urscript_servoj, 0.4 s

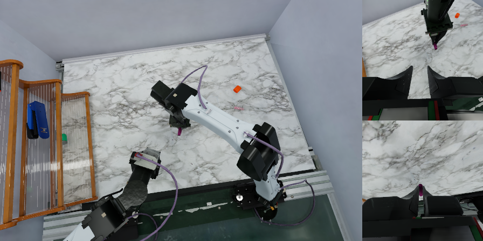R joints 40 126 111 -72 7 58, 313 -21 87, 9 -5 -99, -29 -96 2, 11. L joints -60 53 28 -1 -32 -10, 221 94 157, 84 -39 -38, -45 -89 -7, 41. Camera 149 -1 766, 27 -4 -96, -16 -99 0
servoj([0.7061, 2.2033, 1.9457, -1.2643, 0.1252, 1.0061]) # right
rq_move(223) # right
servoj([-1.0557, 0.9219, 0.4821, -0.0176, -0.5510, -0.1743]) # left
rq_move(133) # left

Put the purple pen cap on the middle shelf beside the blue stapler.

servoj([0.7138, 2.1775, 1.9552, -1.2751, 0.1365, 1.0127]) # right
rq_move(255) # right
servoj([-1.2091, 1.2750, 0.4536, 0.4606, -0.7290, -0.2610]) # left
